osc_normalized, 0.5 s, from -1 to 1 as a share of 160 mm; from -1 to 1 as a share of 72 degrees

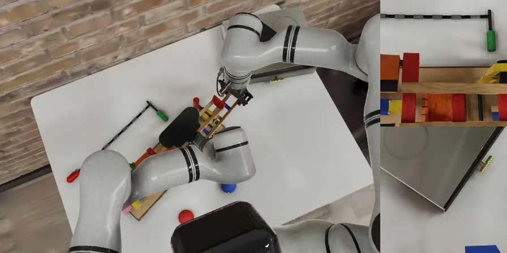R 373 -205 126, 3 -10 -99, -91 -42 1, 36. L 281 -54 84, 24 10 -97, 41 -91 1, 11. Camera 116 27 990, 25 -11 -96, -39 -92 0

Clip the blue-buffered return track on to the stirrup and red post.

[0.070, 0.027, -0.039, 0.023, 0.009, 0.007, 1.00, 0.000, 0.000, 0.000, 0.000, 0.000, 0.000, 1.00]
